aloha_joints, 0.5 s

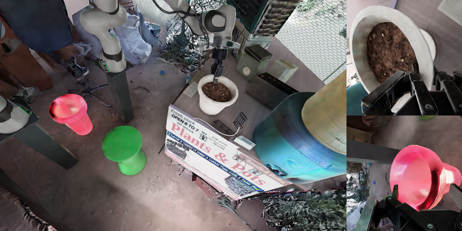R joints 142 73 35 -126 -90 95 90, -253 -248 533, 39 69 -62, -2 -66 -75, 88. L joints -9 28 41 -101 -62 116 20, 661 514 942, 37 -45 -81, -52 63 -58, 25. Camera 868 -156 1540, -30 47 -83, 75 66 10
[-0.166, 0.495, 0.717, -1.769, -1.078, 2.022, 0.349, 0.28, 2.473, 1.282, 0.617, -2.207, -1.572, 1.651, 1.575, 0.99]

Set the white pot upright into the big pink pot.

[-0.247, 0.492, 0.751, -1.735, -0.951, 2.053, 0.206, 0.00, 2.473, 1.282, 0.617, -2.207, -1.572, 1.651, 1.575, 1.00]
